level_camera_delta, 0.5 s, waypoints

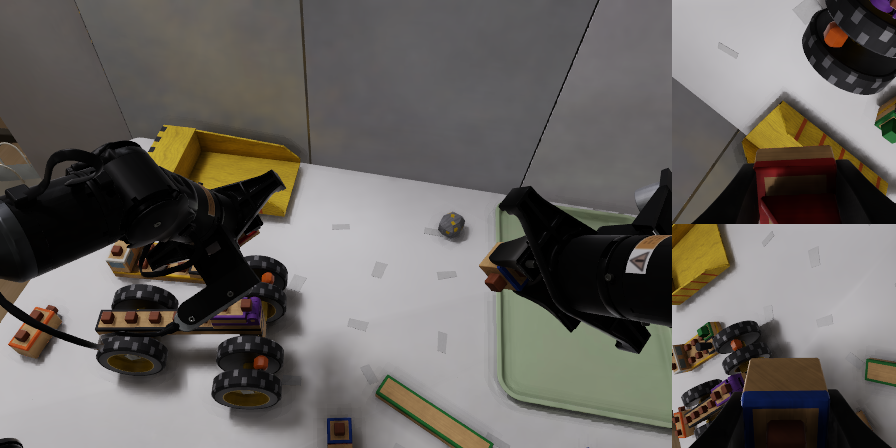R 161 377 251, -35 75 56, 67 62 -41, 31. L -114 474 367, 19 84 50, -84 41 -37, 31. Camera 693, 0 78 62, 100 0 0

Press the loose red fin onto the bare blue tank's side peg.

R426607534442528517469 L548437458547540462469
